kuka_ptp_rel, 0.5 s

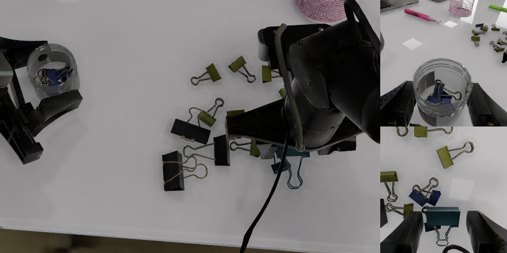R joints 26 106 -65 -1 50 24, 293 -139 22, -1 -1 -100, 12 -99 1, 45. L joints -1 121 -40 66 -57 -22, 353 126 28, 50 -76 -41, -83 -56 2, 50. Camera 10 1 853, 34 -3 -94, 5 -100 5

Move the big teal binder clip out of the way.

R: PTP_REL {A1 0.04, A2 0.24, A3 -0.30, A4 0.03, A5 0.44, A6 -0.08}
R: GRIP(40.9)
L: GRIP(43.7)
